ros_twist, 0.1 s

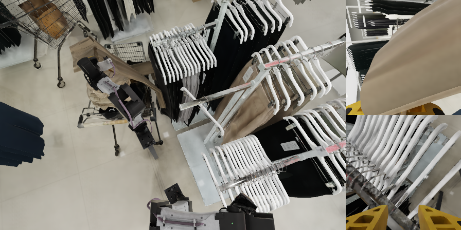R 211 -311 1338, 46 -1 -89, -82 -38 -42, 29. L -62 655 1264, 13 92 -36, -3 -36 -93, 8. Camera 11 -132 2122, 17 32 -93, 88 -48 0

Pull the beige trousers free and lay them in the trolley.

right_twist: {linear: {x: -0.012, y: -0.032, z: -0.050}, angular: {x: 0.19, y: 0.16, z: -0.26}}
right_gripper: {position: 0.026}
left_twist: {linear: {x: 0.012, y: -0.031, z: -0.080}, angular: {x: -0.07, y: -0.07, z: -0.01}}
left_gripper: {position: 0.000}
